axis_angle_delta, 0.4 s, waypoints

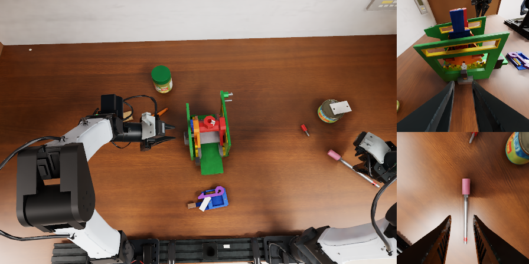R 229 -453 67, 19 23 -95, 74 -67 -2, 38. L 336 112 88, 10 -90 -42, -99 -6 -13, 30. Camera 67 31 785, 36 0 -93, -2 -100 -1

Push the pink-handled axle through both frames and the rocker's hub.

right position: 0.4 -0.7 -1.0; rotation: -0.72 -0.08 0.69 1.2; gripper: 3.8
left position: 0.0 0.0 0.0; gripper: 3.0
